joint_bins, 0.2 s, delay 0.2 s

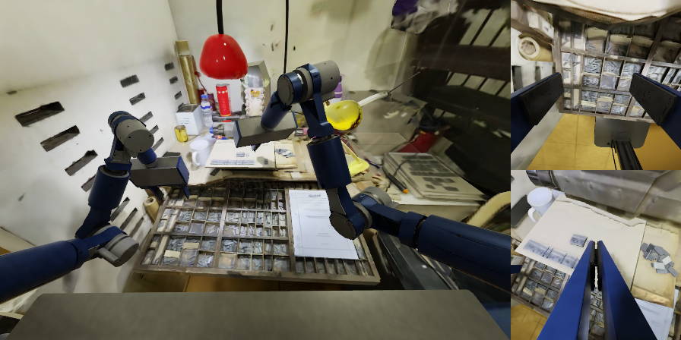R joints -32 116 71 -83 -6 106 11, 605 3 184, 60 21 -77, 32 -95 -1, 1. L joints -132 -91 122 -108 -22 135 -48, 517 290 39, 16 0 -99, 6 -100 1, 85. Torso joints 385. Base. Head 0 42. Camera 113 -2 513, 75 0 -66, -1 -100 -1

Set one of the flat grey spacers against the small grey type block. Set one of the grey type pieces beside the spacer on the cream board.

130 127 133 136 131 123 124 0 130 135 131 132 122 119 126 255 128 128 128 128 128 128
